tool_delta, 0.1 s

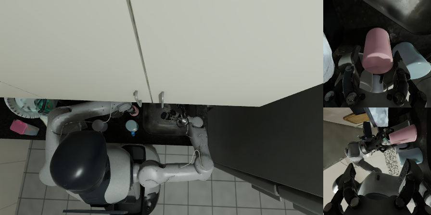R 3 1100 214, -93 -4 37, -14 95 -26, 98. L -215 1158 245, 8 100 4, 47 0 -88, 63. Camera 1424, 0 98 22, 100 0 0

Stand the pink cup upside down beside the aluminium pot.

R500500500500500500501 L500500510500501500459
